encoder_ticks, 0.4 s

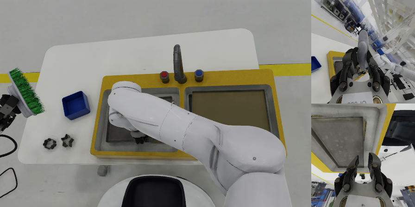R joints -37 -75 7 -74 139 28 -76, 384 -30 107, 0 1 -100, -100 -3 0, 28. L joints 124 -40 -93 -112 -1 -32 5, 399 267 377, 83 -54 15, -45 -48 75, 22. Camera 145 -211 867, 42 17 -89, 4 -98 -17
1629,1197,2123,1203,3629,2372,1187,28,3462,1598,993,769,2037,1689,2102,22

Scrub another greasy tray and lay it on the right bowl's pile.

1633,1145,2112,1251,3626,2365,1192,28,3426,1676,1029,830,1818,1598,1984,0
